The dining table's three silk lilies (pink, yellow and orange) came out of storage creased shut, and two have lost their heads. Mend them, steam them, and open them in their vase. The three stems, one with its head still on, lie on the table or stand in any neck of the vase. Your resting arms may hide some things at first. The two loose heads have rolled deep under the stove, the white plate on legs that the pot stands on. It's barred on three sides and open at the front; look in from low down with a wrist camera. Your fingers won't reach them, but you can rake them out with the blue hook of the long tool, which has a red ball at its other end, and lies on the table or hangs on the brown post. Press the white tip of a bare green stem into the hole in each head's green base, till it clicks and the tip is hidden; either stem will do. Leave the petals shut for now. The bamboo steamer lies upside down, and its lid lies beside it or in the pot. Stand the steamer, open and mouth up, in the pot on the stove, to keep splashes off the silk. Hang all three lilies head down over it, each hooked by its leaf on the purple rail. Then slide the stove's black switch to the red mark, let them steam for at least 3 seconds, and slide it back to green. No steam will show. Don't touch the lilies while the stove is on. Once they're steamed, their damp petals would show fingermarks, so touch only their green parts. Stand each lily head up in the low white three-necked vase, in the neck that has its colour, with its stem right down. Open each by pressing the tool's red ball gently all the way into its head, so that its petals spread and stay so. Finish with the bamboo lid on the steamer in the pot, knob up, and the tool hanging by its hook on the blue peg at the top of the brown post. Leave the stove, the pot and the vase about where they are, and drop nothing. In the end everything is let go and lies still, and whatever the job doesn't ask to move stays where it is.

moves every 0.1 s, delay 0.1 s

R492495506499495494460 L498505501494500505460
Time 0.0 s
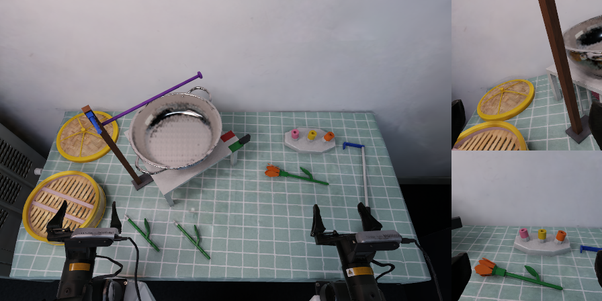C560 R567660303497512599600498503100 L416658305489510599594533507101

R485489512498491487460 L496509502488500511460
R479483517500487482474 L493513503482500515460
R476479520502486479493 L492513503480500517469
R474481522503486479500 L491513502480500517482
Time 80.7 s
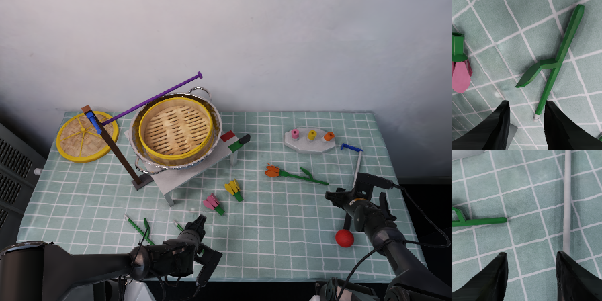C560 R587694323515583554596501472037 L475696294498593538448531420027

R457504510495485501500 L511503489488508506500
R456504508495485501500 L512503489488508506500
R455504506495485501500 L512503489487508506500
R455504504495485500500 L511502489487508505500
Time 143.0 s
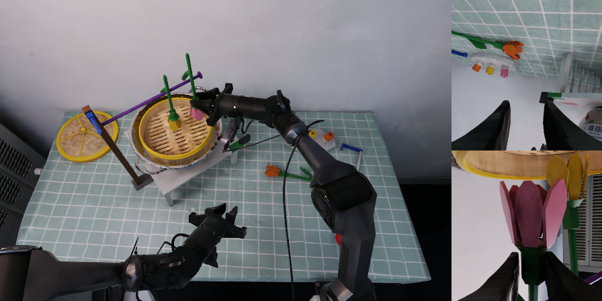C560 R476643373408518534464497407018 L501671305541560568409525533026

R498508504
R497509504
R497511504
R497510504
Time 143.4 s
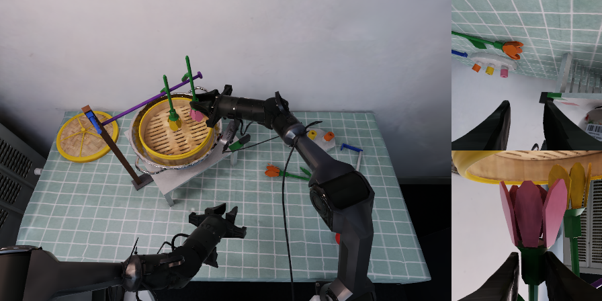C560 R475645373408518535464497407018 L501671305541560568409525533026

R498507503
R499504503
R499503502
R499503502
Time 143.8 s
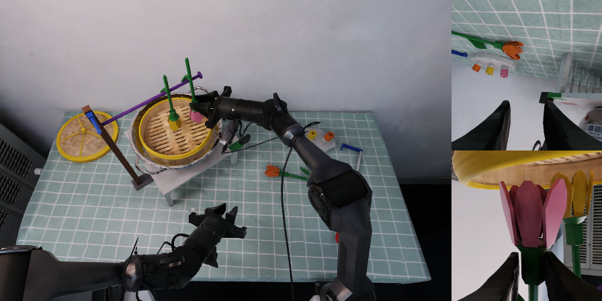C560 R475647374408518535464497407018 L501671305541560568409525533026

R499502502
hold
hold
hold
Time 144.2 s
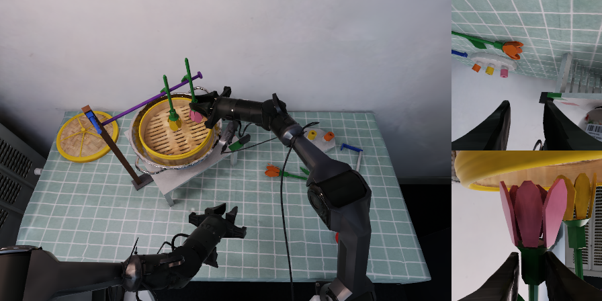C560 R475647374408519535463497407018 L501671305541560568409525533026

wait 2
R500501500
R500502500
R500503500
R500504500
R500503500500500500519
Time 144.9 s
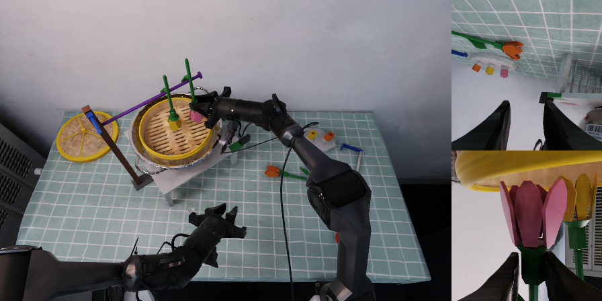C560 R475647374408518536463497407018 L501671305541560568409525533026

R500502499500500500519
R500501499500500500514
hold
hold
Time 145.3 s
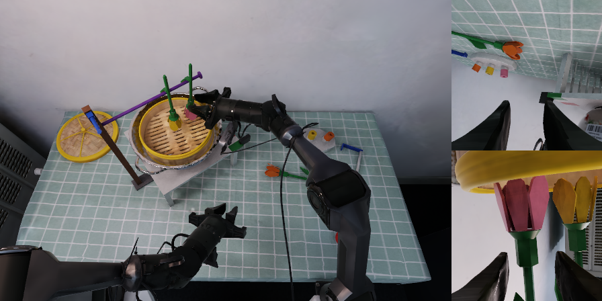C560 R475648374408518536463497407036 L501671305541560568409525533026

hold
hold
R514498495
R528495490
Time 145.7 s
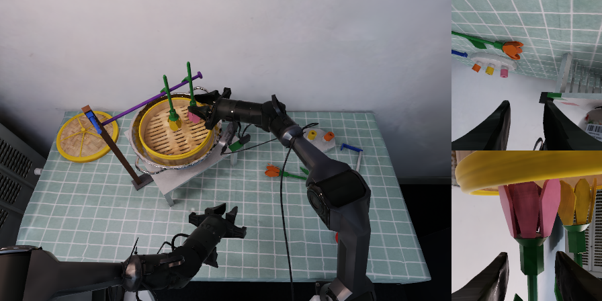C560 R475649374408519536463497407036 L501671305541560568409525533026

R527493490
R532489490505498499500
R534489487508497496500
R531492487513494492500
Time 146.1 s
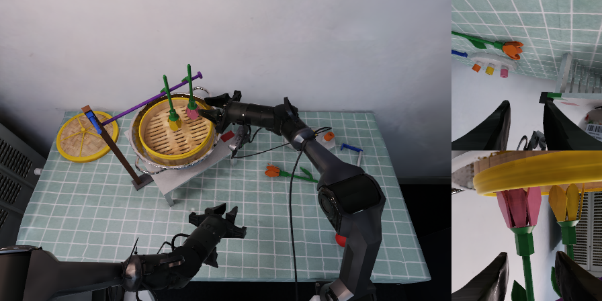C560 R483648371409520536463499407036 L501671305541560568409525533026

R526495488516492488500
R520500490518491485500
R517505490519490484500
R516509491519490484500
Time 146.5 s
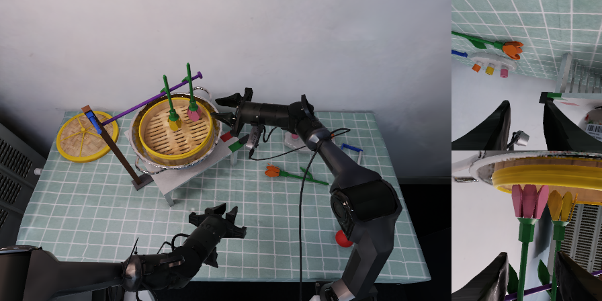C560 R491647368409526533471519406036 L501671305541560568409525533026

R515510492519490484500
R515512492518490485500
R514514492518489484500
R514515492518489484500
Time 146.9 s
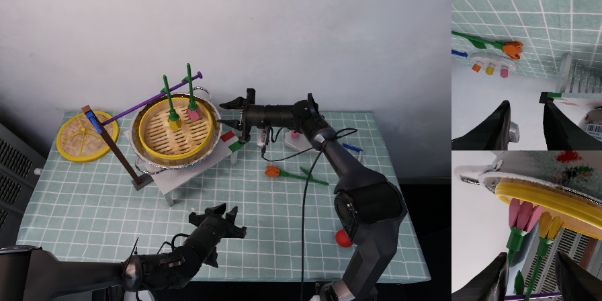C560 R495651366411535530485541410036 L501671305541560568409525533026

R514516493518488484500
R514516493518488485500
R515517493518488485500
R515517493517487485500
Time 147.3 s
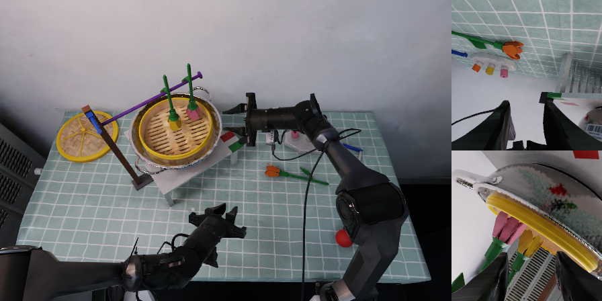C560 R498656364415544527504558419036 L501671305541560568409525533026

R515517493517487484500
R515517493517486484500
R515517493517486485500
R516517494516485485500
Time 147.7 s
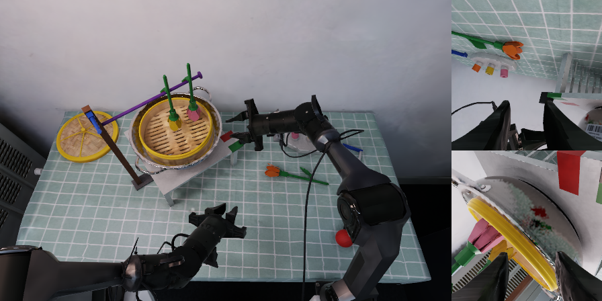C560 R502662362419553524526570433036 L501671305541560568409525533026

R517517494516485485500
R517517494516484485500
R518517493515484485500
R518516493515483485500
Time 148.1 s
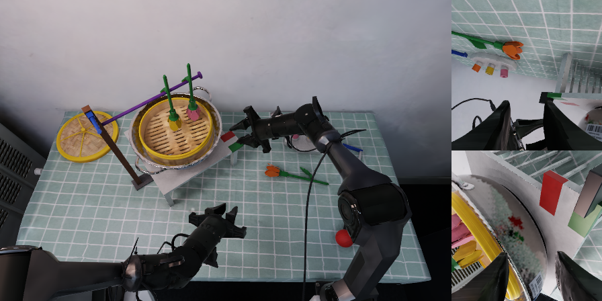C560 R506668360424562521547574451036 L501671305541560568409525533026

R518516493514483485500
R519516493514483486500
R519516493514483486500
R520515494514482486500
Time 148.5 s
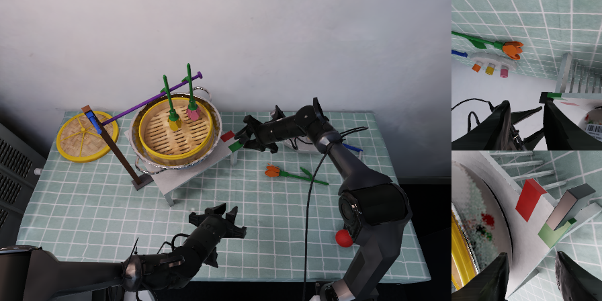C560 R510673358431570518565571473036 L501671305541560568409525533026

R520514494514482486500
R521514495513481486500
R521514494512481486500
R522514494512481486500
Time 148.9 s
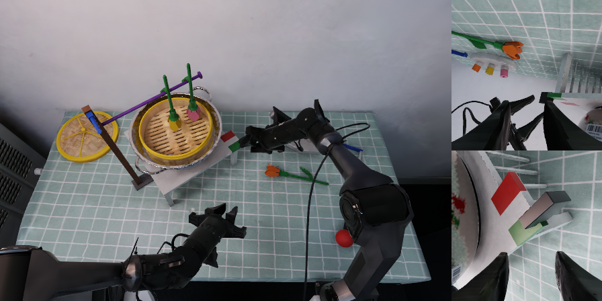C560 R515678356438577516577563498036 L501671305541560568409525533026

R522514494511480486500
R522514494511480486500
R522513494510480487500
R523513493510479487500
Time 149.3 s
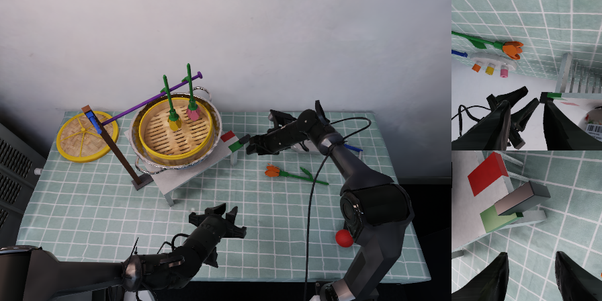C560 R520683354446583513583551522036 L501671305541560568409525533026

R523512494509479487500
R518508495506486491500
R517507496505487491500
R516507496505487492500
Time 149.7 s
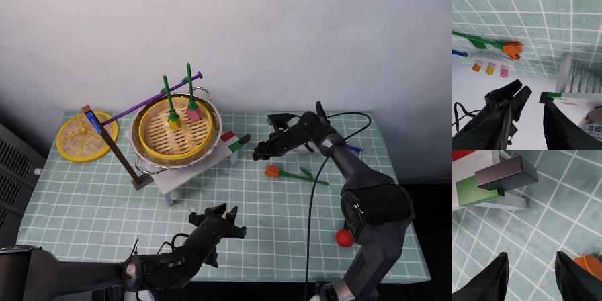C560 R525686353453588511582538543036 L501671305541560568409525533026

R517506496505487492500
R513504496503491494500
R513503497502492494500
R512503497502492495500
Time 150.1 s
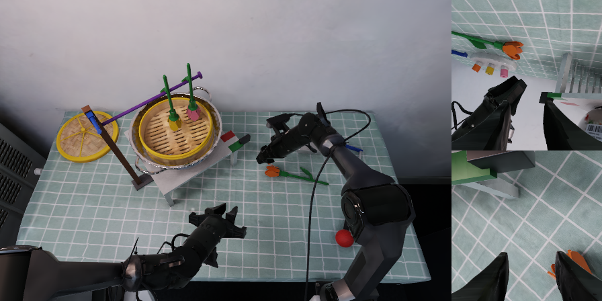C560 R528688352458590510578531554036 L501671305541560568409525533026

R513503497503491494500
R514504497503491494500
R514504497503492494500
R511502498502494496500
